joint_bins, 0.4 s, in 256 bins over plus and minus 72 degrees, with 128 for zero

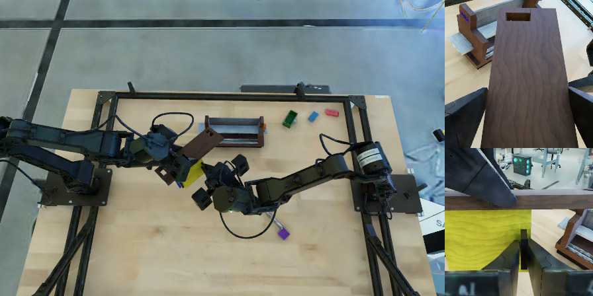R joints 14 120 78 7 53 28, 23 73 147, 68 65 -35, 69 -72 1, 6. L joints 1 66 44 -22 -19 -44, 51 130 177, 32 -68 -66, -68 -65 34, 70. Camera -311 15 1023, 42 1 -91, 2 -100 0

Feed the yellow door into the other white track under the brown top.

128 128 127 129 127 127 60 128 128 128 128 128 129 180
